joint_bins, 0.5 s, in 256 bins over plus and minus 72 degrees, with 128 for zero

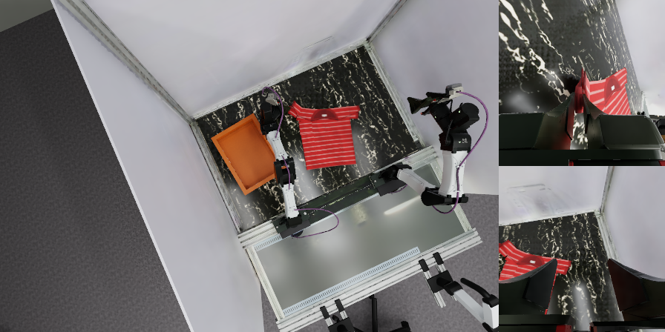R joints -22 61 75 -32 -14 -2, 320 -397 361, 94 -13 -30, -15 -99 -3, 84. L joints -11 154 124 -3 51 -25, 586 57 51, 38 -86 -35, -46 -50 74, 11. Camera 289 420 1354, 7 -2 -100, -42 -91 -1

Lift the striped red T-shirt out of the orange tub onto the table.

128 128 128 128 128 128 255 128 128 128 128 128 128 0
